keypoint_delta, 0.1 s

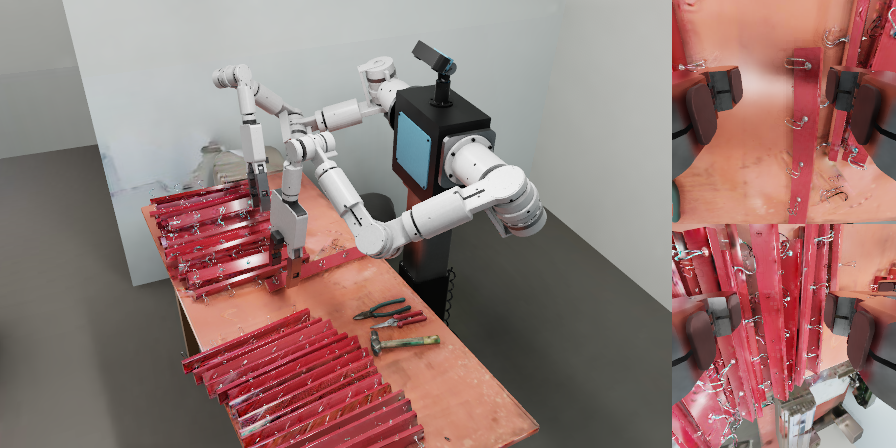R -257 1122 1746, 12 90 -41, 33 -43 -84, 101. L -167 1211 1493, -12 99 3, -50 -9 86, 102. Camera 1298, 0 56 83, 100 0 0

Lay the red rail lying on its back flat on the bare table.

R503500498500500501501501501 L546501527505498511506502502
